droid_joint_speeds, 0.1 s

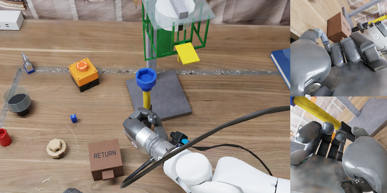R joints -18 -44 -80 -116 -135 12 27, 530 38 104, 97 -13 -20, -14 -99 -4, 19, tips -45 -146 237, -46 -176 237, -11 -127 172, 11 -127 167, 23 -134 139. L joints 109 69 6 -125 145 9 0, 321 224 36, 93 27 -27, 28 -96 0, 0, tips -61 160 214, -64 166 216, -32 148 128, -13 150 125, 2 166 111. Camera -5 -6 892, 60 6 -80, 7 -100 -2

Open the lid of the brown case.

[0.00, -0.24, 0.02, -0.10, 0.00, -0.08, -0.16, 1.00, 0.000, 0.000, 0.000, 0.000, 0.000, 0.000, 0.000, 0.000, 0.000, 0.000, 0.000, 0.000, 0.000, 0.000, 0.000, -0.22, -0.05, 0.21, -0.07, 0.13, -0.19, 0.01, 1.00, 0.000, 0.000, 0.000, 0.000, 0.000, 0.000, 0.000, 0.000, 0.000, 0.000, 0.000, 0.000, 0.000, 0.000, 0.000]
